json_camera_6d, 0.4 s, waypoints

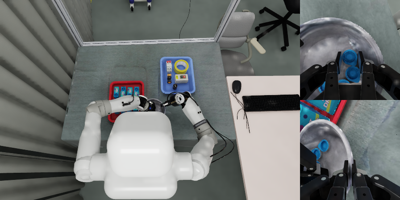R 87 34 1230, -57 24 79, 74 -28 61, 8. L 29 110 1221, 42 46 78, -33 88 -34, 34. Camera 1252, -1 -36 -93
{"right": {"position": [0.087, 0.034, 1.230], "rotation": [-0.365, -0.931, 0.022, 0.739, -0.275, 0.614], "gripper": 0.008}, "left": {"position": [0.029, 0.110, 1.221], "rotation": [0.845, 0.121, -0.521, -0.334, 0.880, -0.337], "gripper": 0.034}}

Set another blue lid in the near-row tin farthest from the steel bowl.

{"right": {"position": [0.087, 0.033, 1.230], "rotation": [-0.362, -0.932, 0.020, 0.739, -0.274, 0.615], "gripper": 0.000}, "left": {"position": [0.028, 0.110, 1.223], "rotation": [0.849, 0.138, -0.511, -0.343, 0.878, -0.333], "gripper": 0.024}}
